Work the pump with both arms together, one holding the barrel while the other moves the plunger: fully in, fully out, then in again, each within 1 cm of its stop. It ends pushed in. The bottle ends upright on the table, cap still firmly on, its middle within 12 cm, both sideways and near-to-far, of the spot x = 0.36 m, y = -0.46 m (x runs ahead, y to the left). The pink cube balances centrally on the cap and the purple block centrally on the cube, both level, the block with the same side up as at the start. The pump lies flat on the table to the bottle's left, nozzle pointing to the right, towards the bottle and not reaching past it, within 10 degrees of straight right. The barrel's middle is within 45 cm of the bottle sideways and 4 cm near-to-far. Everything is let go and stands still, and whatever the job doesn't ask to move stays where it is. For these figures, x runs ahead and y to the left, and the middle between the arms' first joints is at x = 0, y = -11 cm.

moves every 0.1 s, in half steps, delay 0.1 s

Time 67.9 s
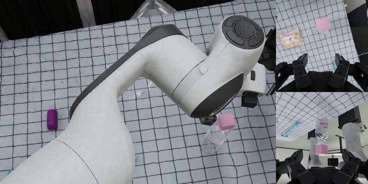C567 R574711343449553432580500440085e585630284 L537697325499600500484500401060e454616240

L494500497
L501502496
L501502496e506498491
hold
hold
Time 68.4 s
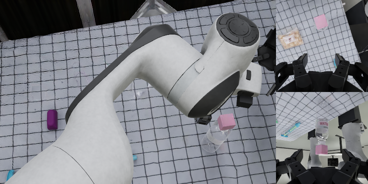C567 R574711343449553432580500440085e585630284 L535696325500600499482499402060e454616238

hold
hold
hold
hold
hold
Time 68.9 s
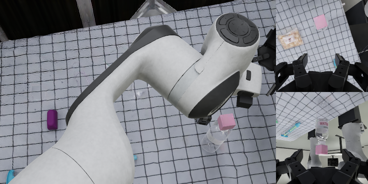C567 R574711343449553432580500440085e585630284 L535696325500600499482499402060e455615237

hold
hold
hold
L493504505500496500500e500500500
L473516523500484500500e495500505
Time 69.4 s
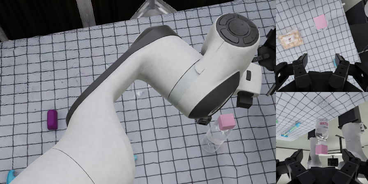C567 R574711343449553432580500440085e585630284 L535697325500600499483499402060e454615238

L444536546500470500500e488502512
L416556567502456498500e477506522
L392570577502444498500e470508527
L367582578502436500500e466510530
L350590571500430500500e463510532
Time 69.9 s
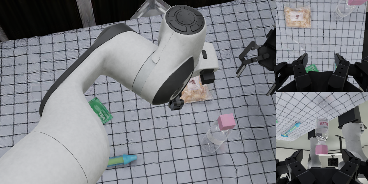C567 R574711343449553432580500440085e585630284 L509711341500600500529500404060e449617242

L337598562500424500500e457512531
L324602548502422500500e454512528
L321602531502422500500e453514523
L325600511502422500500e453514520
L334596495500424500500e454514518
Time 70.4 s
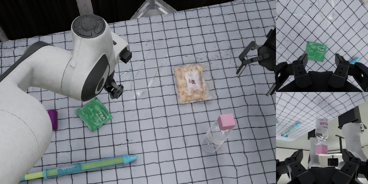C567 R574711343449553432580500440085e585630284 L467735351501600500583500444060e438619247

L349590479500430500500e454514516
L367582470500438500500e457514510
L388568466500446502500e462512507
L415554467500456502500e468510506
L442540475500468500500e477508504
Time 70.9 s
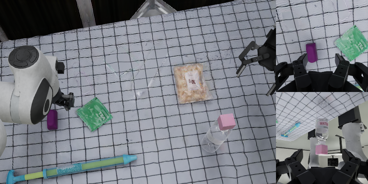C567 R574711343449553432580500440085e585630284 L430756343501600500600499502060e428622250

L468524484500482500500e487506504
L493510497e495504503
L504502503
L504500503
hold
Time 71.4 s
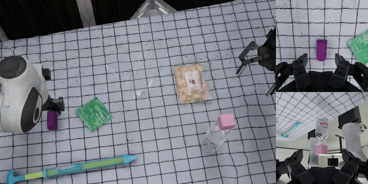C567 R574711343449553432580500440085e585630284 L424760340501600500599499513060e425623250

hold
L502508500
L502516500
L502544500500504500500
L500564502500506500500
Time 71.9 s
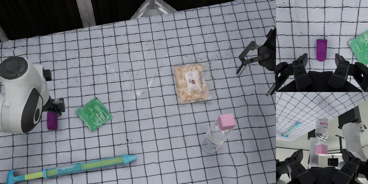C567 R574711343449553432580500440085e585630284 L424763340500600499599500512060e424625252

L500564502
L499544504
L497526504
L502516502502502500460
L500508502502502500460
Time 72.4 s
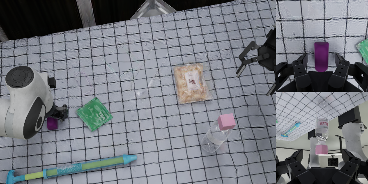C567 R574711343449553432580500440085e585630284 L424774340500600499599500511058e421630258

L498500502500500500460
L500498500500500500460
L500492500500500500462
L502486500500500500471
L502458498500500500472
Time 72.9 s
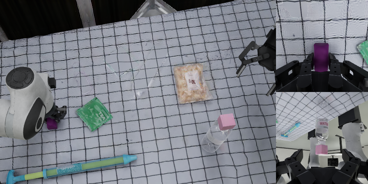C567 R574711343449553432580500440085e585630284 L423774340500600500599500510028e421630258

L501434496498500500472
L499432496
L501450496
L505484497
L503496496
